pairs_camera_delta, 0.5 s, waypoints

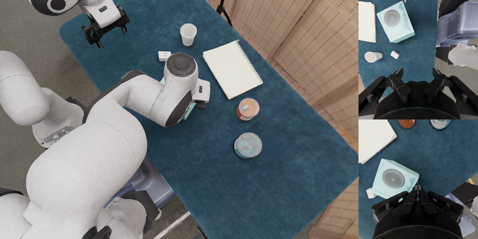R 4 -48 844, 0 24 97, -9 97 -24, 3. L -228 -276 774, 1 28 96, -81 57 -16, 85. Camera 968, 0 -28 -96

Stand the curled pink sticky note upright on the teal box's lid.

R: position x=+9 y=-71 z=+33 rotation rx=-1.8 ry=+0.3 rz=+1.3 grip=-3
